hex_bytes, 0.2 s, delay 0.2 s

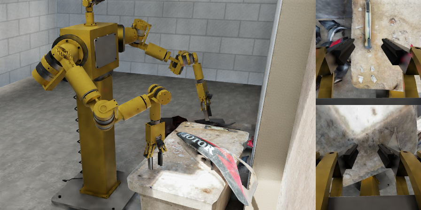R -12 853 1495, 0 100 3, -79 2 -61, 45. L 308 812 2005, 25 96 -9, -35 0 -94, 59. Camera 886, 0 34 94, 100 0 0

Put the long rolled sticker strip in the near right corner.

6505D98027D381F7C17D4800800800800800800575
